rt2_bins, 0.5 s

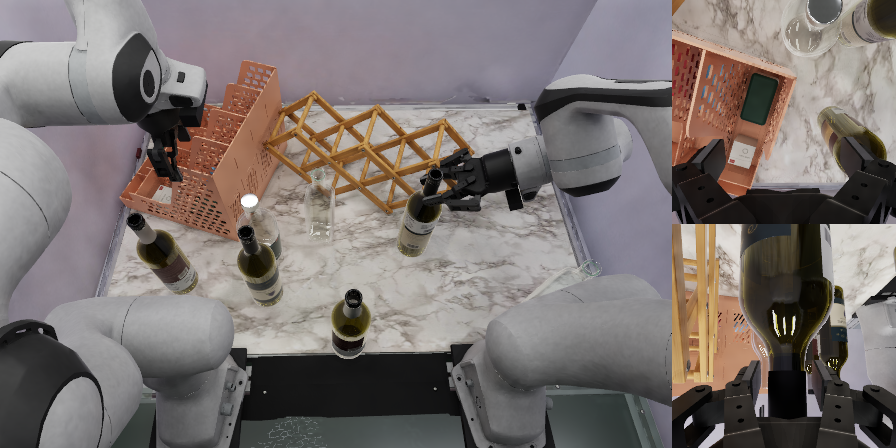R 308 -163 239, 1 89 -45, -100 1 1, 40. L 334 310 315, 1 0 -100, -100 0 -1, 85. Camera -165 40 935, 50 -2 -87, -2 -100 1

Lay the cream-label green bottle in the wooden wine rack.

0 128 128 128 128 128 128 255 128 128 128 128 128 128 0
